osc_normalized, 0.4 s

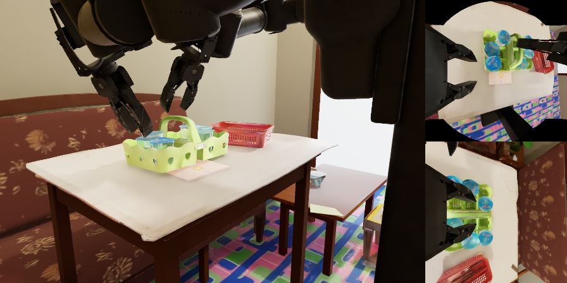R 442 122 160, 48 -1 -88, -3 -100 0, 66. L 356 323 133, -4 -46 -88, -99 10 0, 61. Camera -240 762 272, 63 -74 -23, -77 -64 -1

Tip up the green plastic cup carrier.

[0.036, -0.003, -0.257, -0.006, 0.009, 0.004, 0.31, -0.002, 0.000, -0.002, 0.000, 0.000, 0.000, -0.10]
